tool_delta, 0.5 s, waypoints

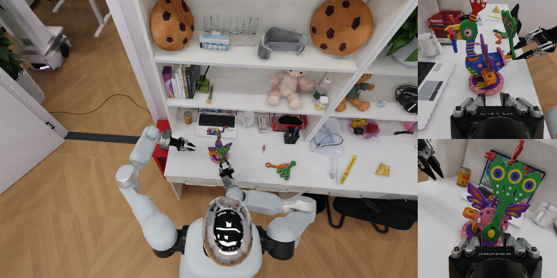R 83 1325 586, -14 42 90, 90 -33 29, 36. L -108 1301 671, 83 55 -2, -1 -1 -100, 28. Camera 1442, -1 87 49, 100 1 0

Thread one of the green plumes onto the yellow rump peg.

R502499511500500500464 L500500500500500500501
